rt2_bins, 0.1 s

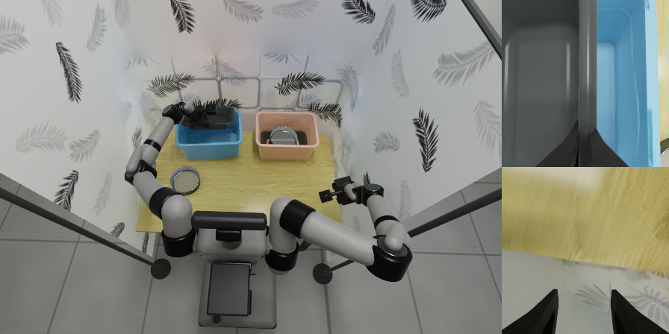R 244 -411 254, 26 9 -96, 92 29 27, 38. L 583 158 243, 10 -49 -87, -100 -7 -7, 5. Camera -185 -43 1275, 47 -1 -88, 2 -100 2

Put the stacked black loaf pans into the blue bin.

0 128 128 128 128 128 128 141 130 128 116 128 127 128 255
